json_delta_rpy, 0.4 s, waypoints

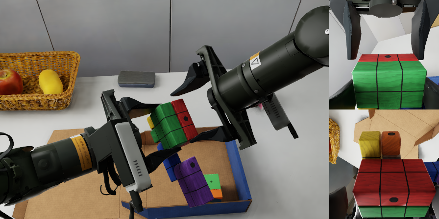R 231 -19 278, 13 67 -73, -84 -32 -44, 77. L 217 25 265, 46 -87 -19, -83 -35 -43, 71. Camera -85 41 652, 66 -3 -75, -5 -100 0

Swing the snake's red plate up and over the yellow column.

{"right": {"position": {"x": -0.8, "y": 0.6, "z": -7.3}, "rotation": {"roll": -0.8, "pitch": 0.3, "yaw": 0.6}, "grip": 0.58}, "left": {"position": {"x": 0.5, "y": -1.2, "z": 0.5}, "rotation": {"roll": 0.0, "pitch": 0.2, "yaw": -0.2}, "grip": 0.55}}
